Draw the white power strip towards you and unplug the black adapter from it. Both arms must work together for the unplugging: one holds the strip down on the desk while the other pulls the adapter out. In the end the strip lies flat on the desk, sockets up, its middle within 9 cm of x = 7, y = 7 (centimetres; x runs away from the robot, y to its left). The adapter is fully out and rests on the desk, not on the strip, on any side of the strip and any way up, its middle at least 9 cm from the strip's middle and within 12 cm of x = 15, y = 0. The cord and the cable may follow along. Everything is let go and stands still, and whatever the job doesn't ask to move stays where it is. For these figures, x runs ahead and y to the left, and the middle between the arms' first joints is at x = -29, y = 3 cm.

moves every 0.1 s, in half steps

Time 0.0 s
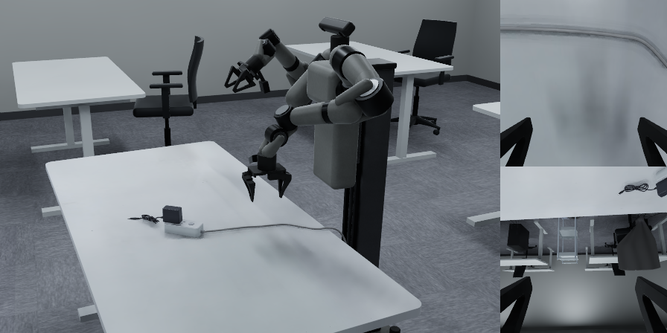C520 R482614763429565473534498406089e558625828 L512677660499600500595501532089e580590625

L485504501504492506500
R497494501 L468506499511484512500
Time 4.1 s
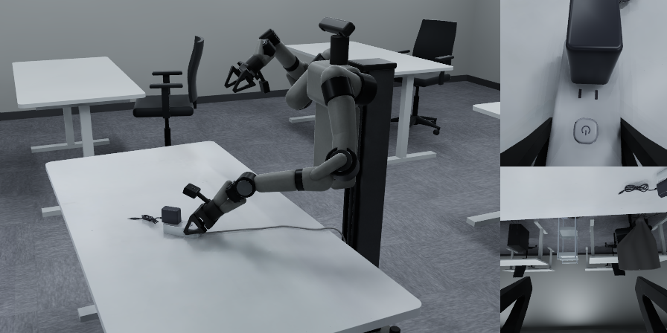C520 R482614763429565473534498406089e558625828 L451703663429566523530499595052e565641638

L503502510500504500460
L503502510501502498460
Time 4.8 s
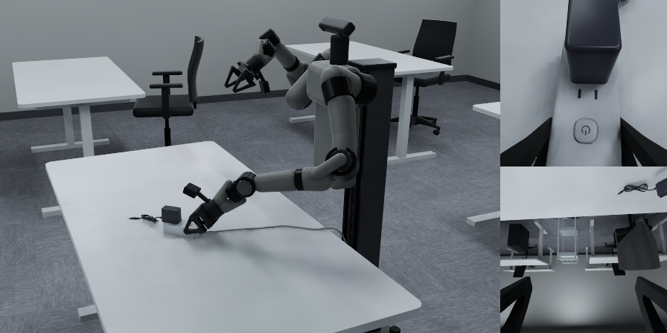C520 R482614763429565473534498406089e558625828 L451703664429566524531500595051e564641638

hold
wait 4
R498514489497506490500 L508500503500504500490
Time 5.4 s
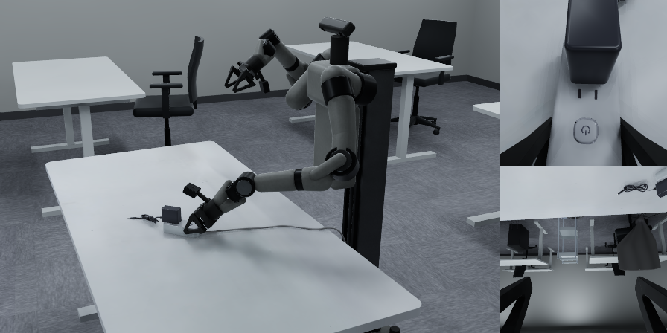C520 R482614763429565474533497406089e558625828 L451703664429566524532499595051e564640638

R496528475493512483500 L514500507500508500490
R497552454490520467500 L526500511500514500490
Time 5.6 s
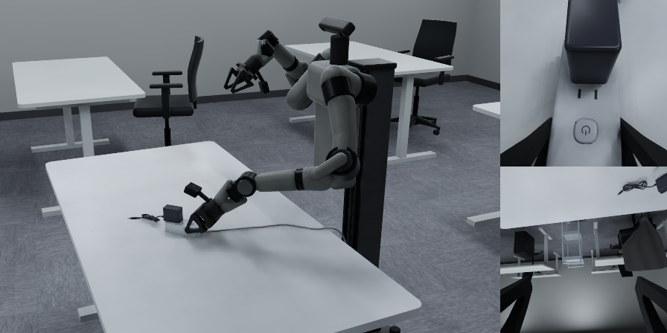C520 R481616760432569475526491404089e557624828 L453703665430567527535499594051e565640638

R495572441488526456500e456482506 L533502514499518502490
R496588428486528449493e439478506 L539502516497522501490
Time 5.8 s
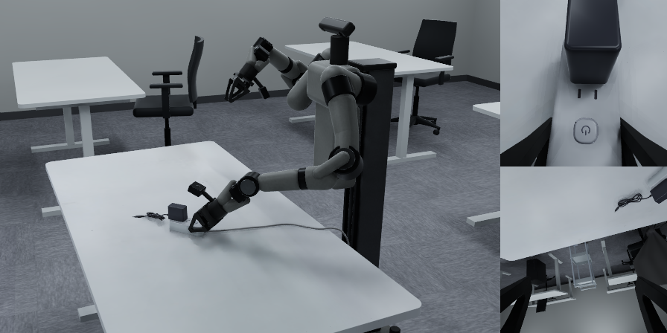C520 R480626754443579478513482403088e553621829 L456703667432567532541499591051e567638636

R494580426486530450493 L541502517497524501490
R495578424484532450493 L543502517500524500490
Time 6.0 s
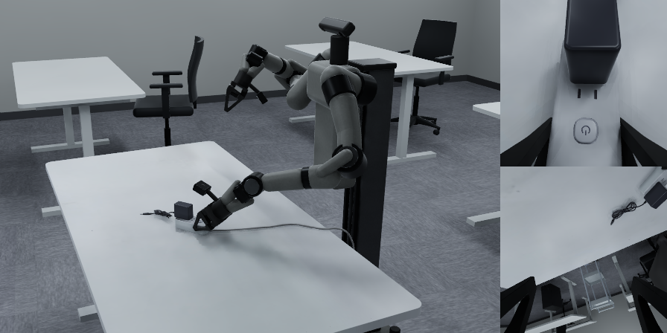C520 R478632747454586478497474403082e546618829 L460703670435566537549499587051e569636634

R499586423485532446500 L543502515500524500490
R502592422484530443495 L543502517498524499490
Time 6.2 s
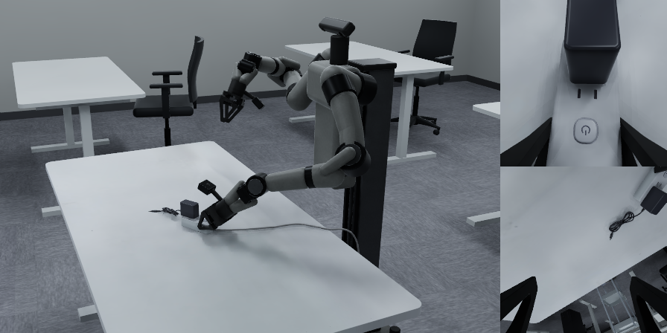C520 R478641740469592478480471406079e538613828 L464703672439566543556499583051e571634633

R499588419483530445500 L545502518497524501490
R494584421483534447494 L544502520499524502490
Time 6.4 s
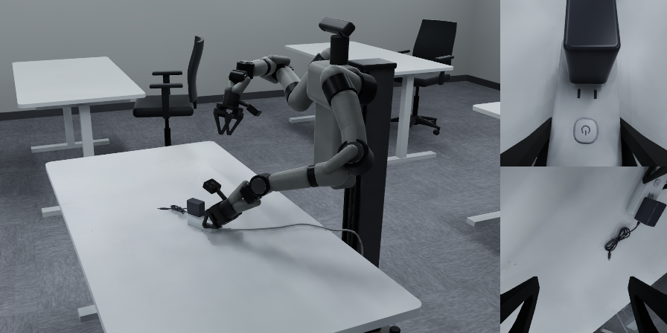C520 R478650732484595474463470412076e529609825 L468703674442566548563499578051e573633631

R496584420483534445500 L543502517500524500490
R498588421481532445495e402440442 L543502517500524500490
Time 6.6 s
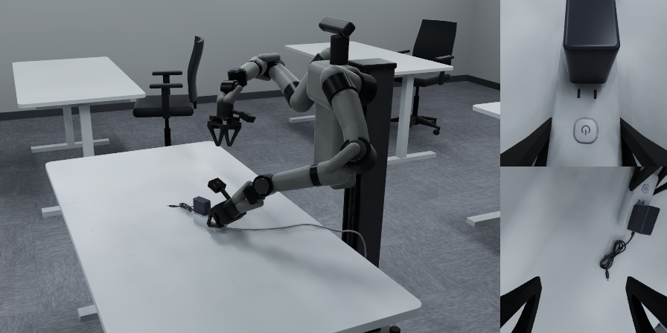C520 R478659724500595468446473420072e520604820 L472703676446566552569499572051e574631630

R496586422483532445500e406442431 L544504520498524499490
R489574422484532450495 L546504520498524499490
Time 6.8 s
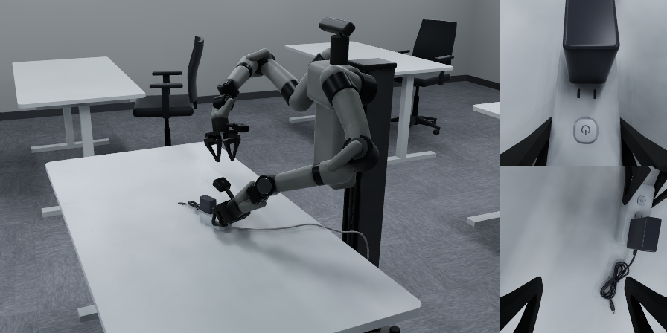C520 R477667717514591461433480429070e511600814 L476703678451566557575499566051e575629629

R482570419482534454500 L546504520500526500490
R502586435486530450500e437500420 L541506517500522500490
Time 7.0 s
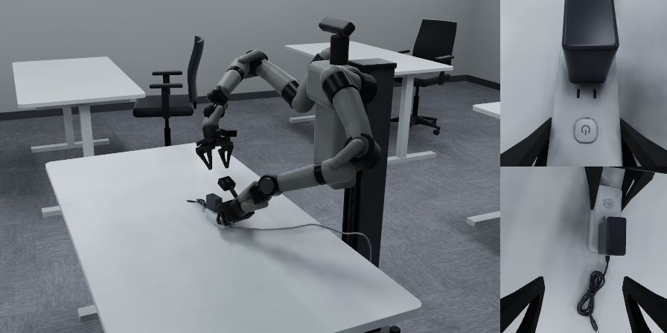C520 R474673709523585453421488440067e504599806 L480703681456566561580499559051e576628629

R510578442488524456500e442490418 L536508513500518500490
R501544454492514474500 L526506509500514500490
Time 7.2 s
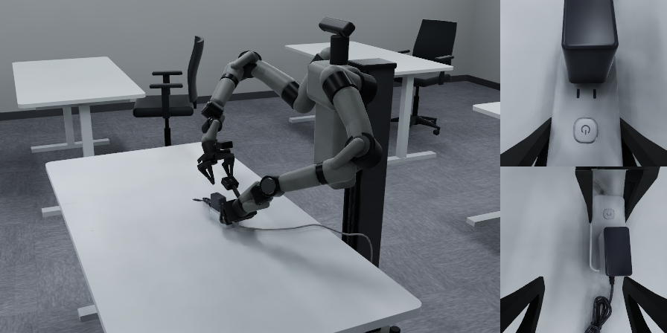C520 R476681705532579448416499446067e499599800 L482703682459566563584500555051e577627628

R490520467494510487500 L521510505498510499490
R499510485496506492500 L514506503
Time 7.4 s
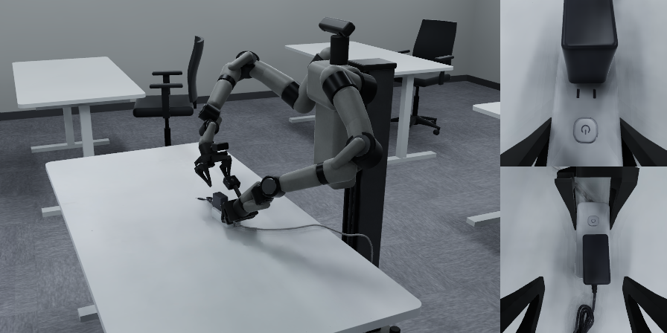C520 R475681702533577446415499448067e498599797 L483703683460565564585500553051e577627628

R504510495e494494487 L510506501
R503506497e494492492 L509508499
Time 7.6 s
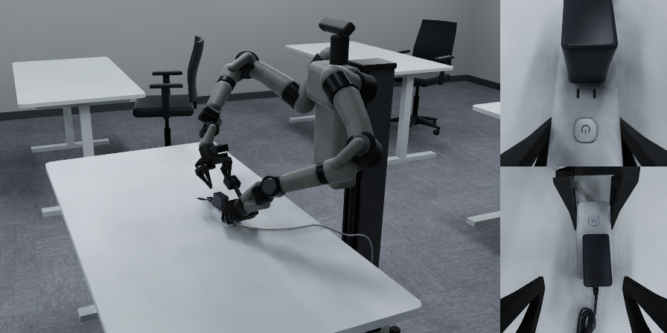C520 R476683702534577445414502449067e497599796 L483703683460566564585500553051e577627628

L509506499
R498496495 L509506499
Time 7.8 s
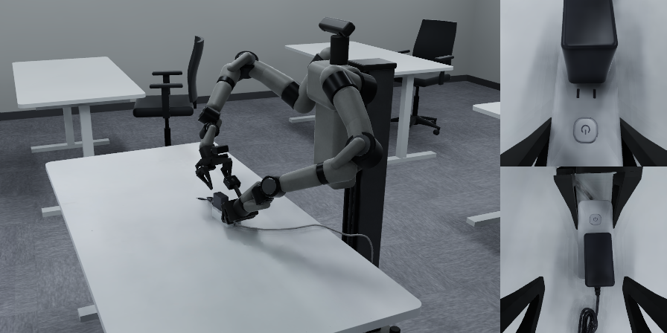C520 R476684702534577446414502449067e497599795 L483703683460566564585500553050e577627628

R499496496 L509506499
L507506498
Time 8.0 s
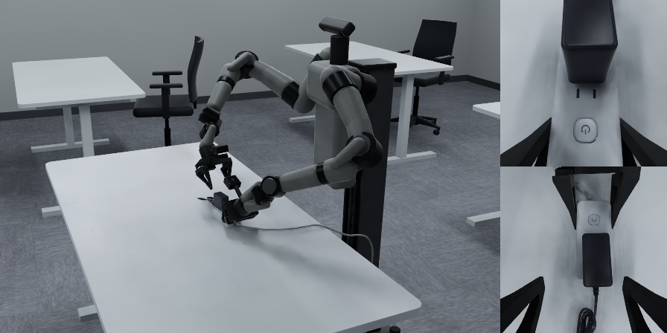C520 R475683702534577445414502449067e497598795 L483703683460566564585500552050e577627628

L506506500
L506506500
L506506500
L504506499
L505506498
L505506498
R498508495 L504506499
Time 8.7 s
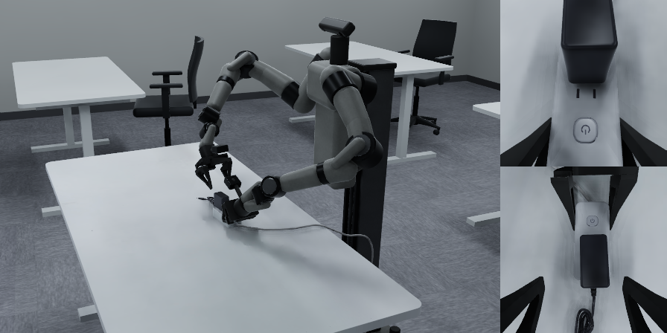C520 R475683701534577445414501449067e497598795 L483703683460566564585501552050e577627628

R498514489500498500500 L504504499
R497530478500496500495e480494455 L505504498
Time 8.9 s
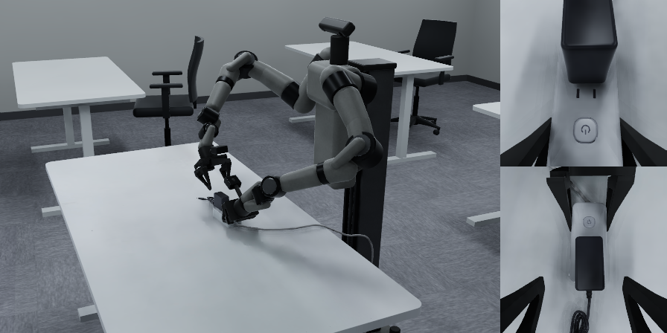C520 R475684699533577445414500448066e496598792 L483703683460566564586501552050e577627628

R501544473498496499495e475494438 L504504499
R507548475503496499492 L504504499
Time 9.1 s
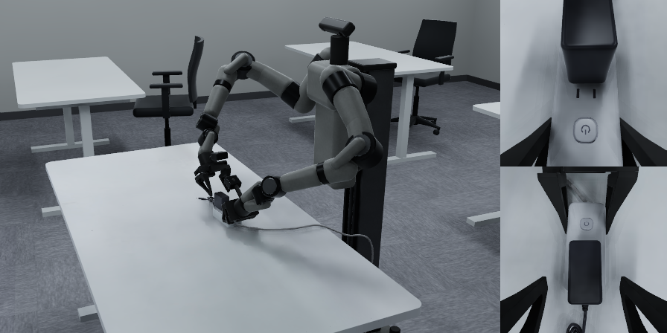C520 R475689697535576446415501447061e493598787 L483703683461566564586501552050e577627628

R509536474502498501495 L503506499
R509528480500500500494 L503504499
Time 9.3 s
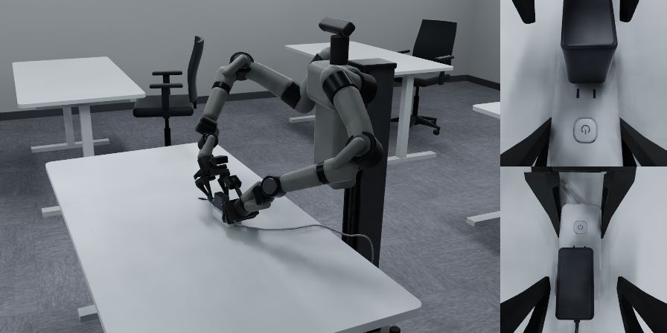C520 R475691694534577445415500447057e492598783 L484703683461566564586501552050e577627628

R515528488 L503504499
R508524494 L503504499
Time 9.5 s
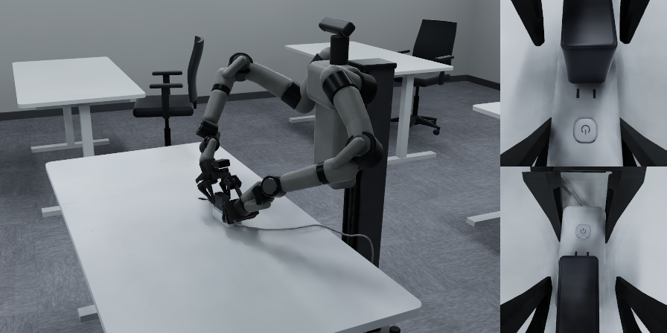C520 R477693693535576446416500446054e491598780 L484703683461566564586501552050e577627628

R504516495 L503504499
R503512497 L503504499
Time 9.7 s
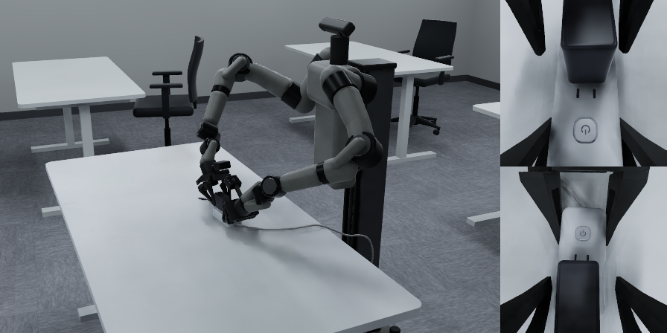C520 R477694692535576446416500446054e491598779 L484703683461566564586501552050e577627628

R502510501 L503504499
R502508501500500500460 L503504499
